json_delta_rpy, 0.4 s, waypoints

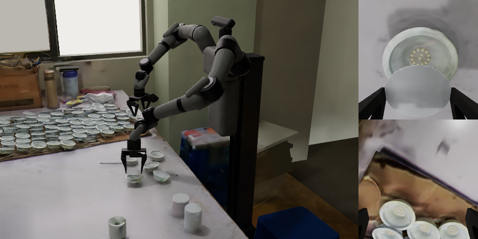R 329 -275 154, 0 0 -100, 79 61 0, 90. L 489 199 65, 10 22 -97, -96 26 -4, 60. Camera 845 1693 849, -33 -88 -34, -94 35 0

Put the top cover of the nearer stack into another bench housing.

{"right": {"position": {"x": -0.8, "y": -0.1, "z": -0.3}, "rotation": {"roll": -0.2, "pitch": 0.0, "yaw": -0.2}}, "left": {"position": {"x": -1.8, "y": -8.8, "z": -12.3}, "rotation": {"roll": 1.7, "pitch": -0.5, "yaw": -0.6}, "grip": 0.65}}
